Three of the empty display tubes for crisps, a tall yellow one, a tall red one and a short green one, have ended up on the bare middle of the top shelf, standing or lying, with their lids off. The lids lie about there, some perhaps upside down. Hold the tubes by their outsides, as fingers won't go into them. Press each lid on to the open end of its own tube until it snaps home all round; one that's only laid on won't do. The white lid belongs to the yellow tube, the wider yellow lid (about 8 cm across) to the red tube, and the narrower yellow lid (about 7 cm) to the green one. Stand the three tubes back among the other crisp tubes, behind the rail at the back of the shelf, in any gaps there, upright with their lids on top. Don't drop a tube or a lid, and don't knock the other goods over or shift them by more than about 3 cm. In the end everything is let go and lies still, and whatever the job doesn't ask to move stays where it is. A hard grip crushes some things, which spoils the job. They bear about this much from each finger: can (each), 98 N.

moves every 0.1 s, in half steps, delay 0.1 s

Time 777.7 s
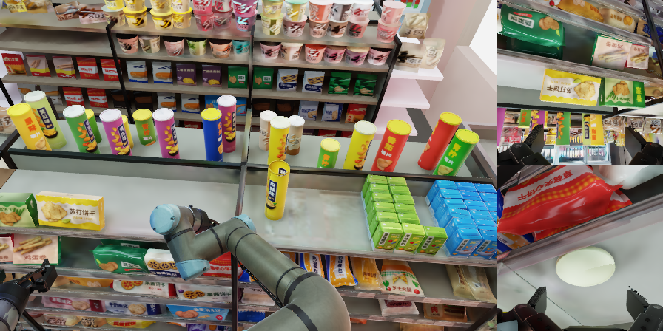C544 R479733422531577556412500548087 L376683353473546585405500470088

R500526498
R500524498
R500522500
R500520500
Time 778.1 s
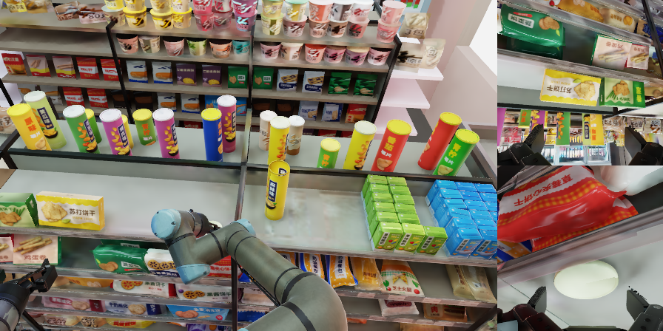C544 R479737422531577556412500548087 L376683353473546585405500470088

R500512500500500498462
R500506500500500498462
R500500500500500500463
R500498500500498500478
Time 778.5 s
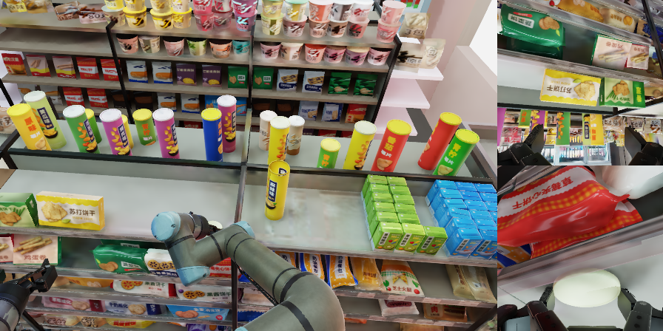C544 R479739422531577556412501548071 L376683353473546585405500470088

R500498500500498500480
R502498500500500500480
R502486500500500500480
R502474500
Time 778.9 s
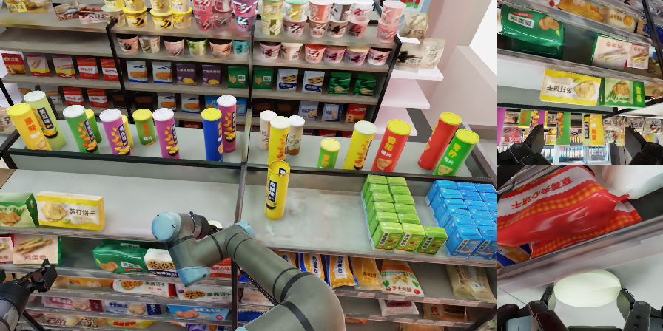C544 R479739422531577556412500548070 L376683353473546585405500470088

R500464500
R498460502
R498466502
R498476502
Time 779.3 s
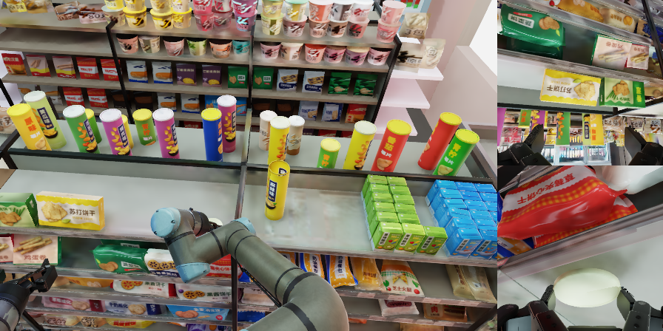C544 R479733422531577556412501547070 L376683353473546585405500470088

R500488500
R500494500
R500494500
hold
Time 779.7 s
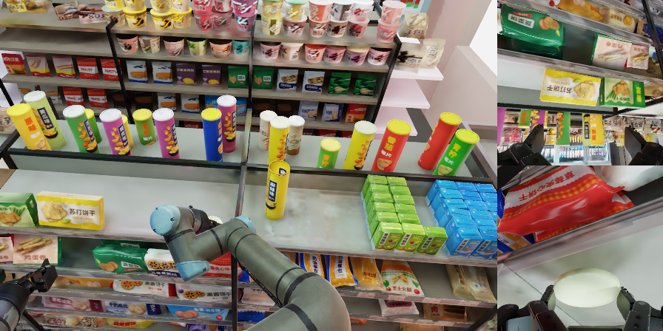C544 R479732422531577556412501547070 L376683353473546585405500470088

R498496500
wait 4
R501482506
R500438520
R503372536498496502490
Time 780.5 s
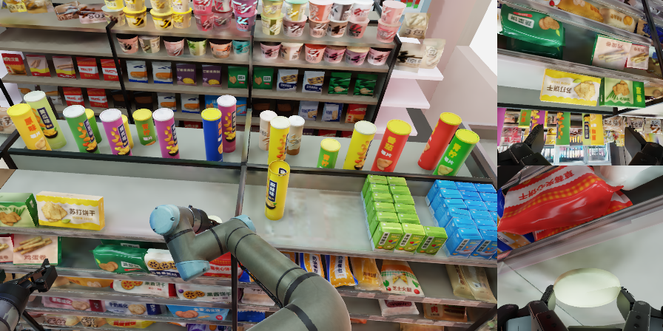C544 R479730422531577556412501547070 L376683353473546585405500470088

R508314543496494502490
R519276536496492502490
R528266520496492502490
R534278503496492502490
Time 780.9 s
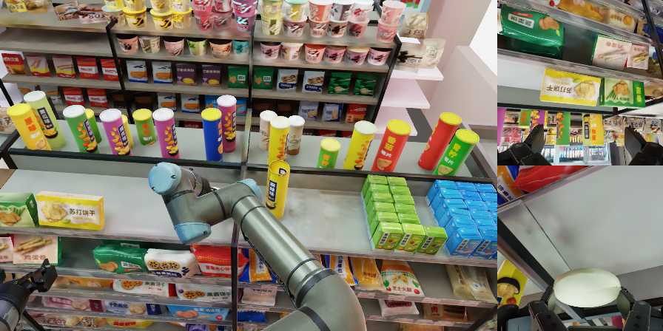C544 R481697429528578556410500544070 L376683353473546585405500470088

R533316491496494502490
R525378490
R513446493
R504486498
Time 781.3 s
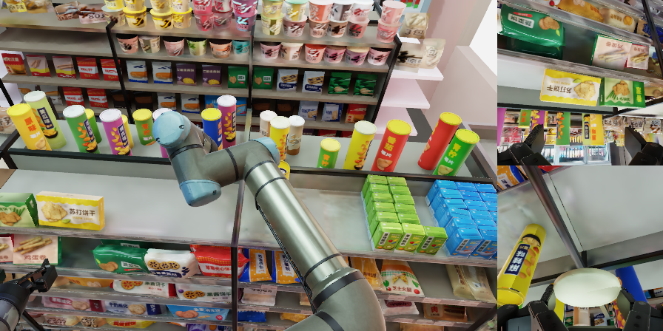C544 R486666428525579556409500541070 L376683353473546585405500470088

hold
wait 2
R506502503500496500490
R523508512498492500490
R548514526494486503490
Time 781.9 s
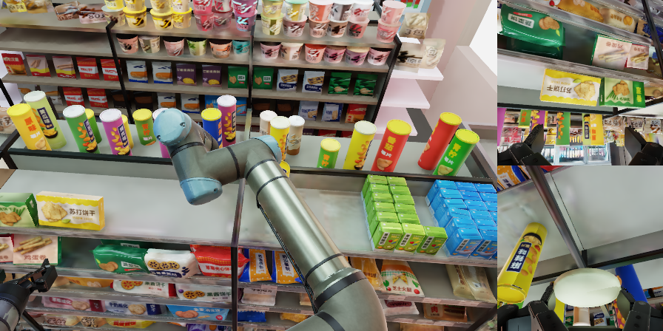C544 R487667428524579556408500540070 L376683353473546585405500470088

R573520536492480503490
R592522540494472505490
R604522541496466502490
R610520539500462502490
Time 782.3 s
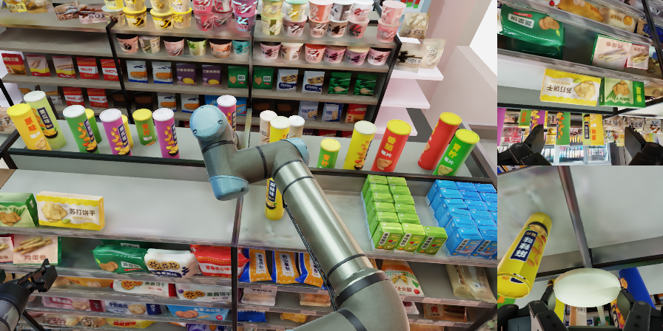C544 R500670434515582555404500527070 L376683353473546585405500470088

R613516534502462500490
R611512527506462499490
R602506521508466499490
R585504513510470499490
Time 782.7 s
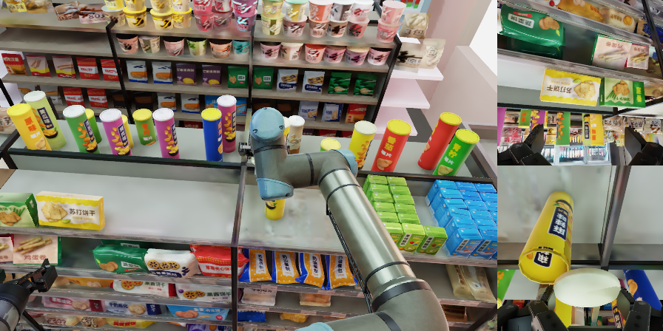C544 R520673440501581559400499503070 L376683353473546585405500470088

R567502506510478497490
R542500502508486497490
R520500502504494498490
R504500502
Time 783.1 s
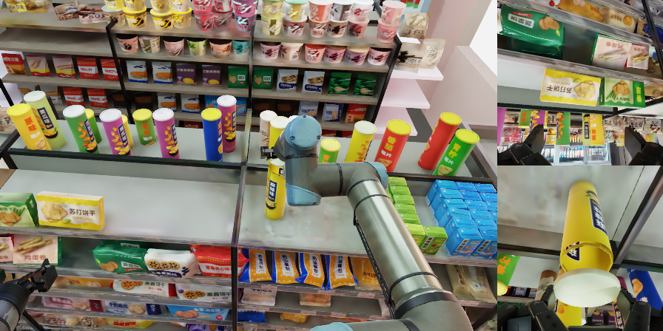C544 R531673441494577563401501490070 L376683353473546585405500470088

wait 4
R500510500
R498518498
R498522496
R498522496
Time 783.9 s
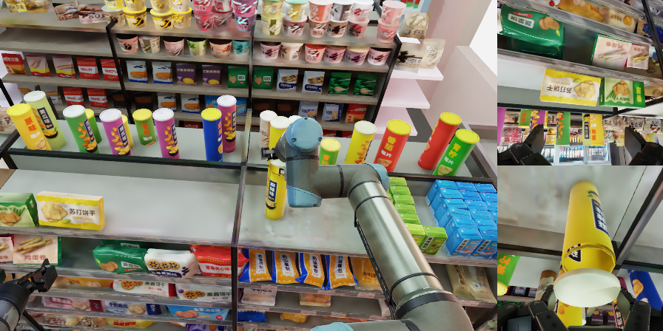C544 R531674441494577563401501490070 L376683353473546585405500470088

R498520498
R498516498
R498516498
R498514498
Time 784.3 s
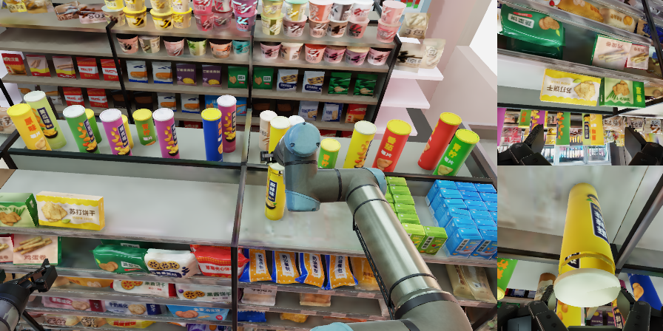C544 R530677441494577563401501490070 L376683353473546585405500470088

R498512500
R500512500
R500514500
R500514500
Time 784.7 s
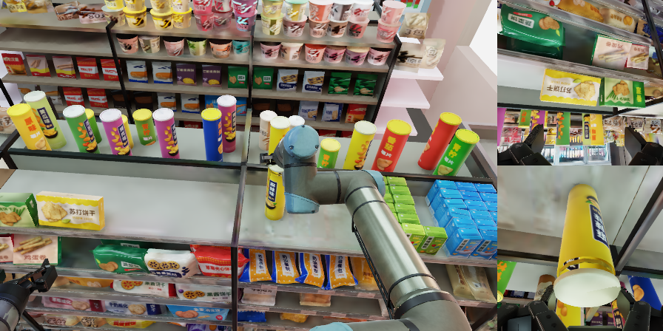C544 R530679441494577563401501490070 L376683353473546585405500470088

R500510500
R500510500
R500510500
R500510500
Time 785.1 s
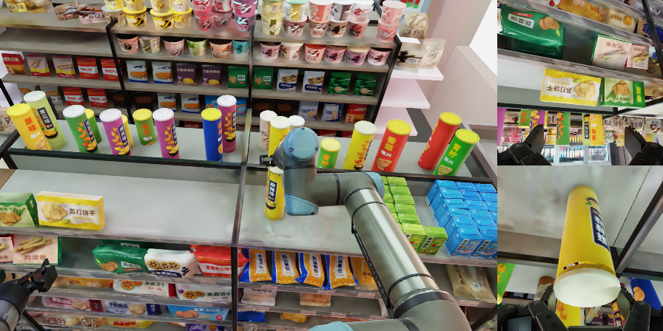C544 R530680441494577563401501490070 L376683353473546585405500470088

R500510500
R500508500
R500508500
R500510500
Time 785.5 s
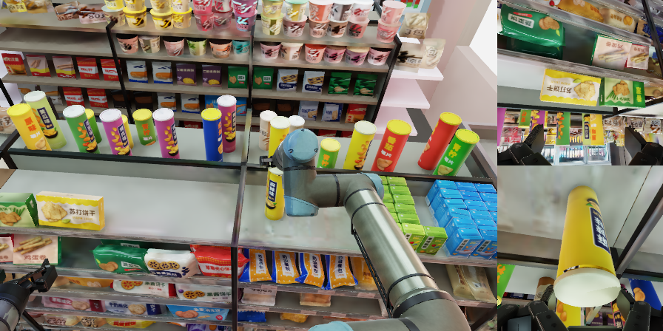C544 R530681441494577563401501490070 L376683353473546585405500470088

R500510500
R500510500
R502510500
R502512500
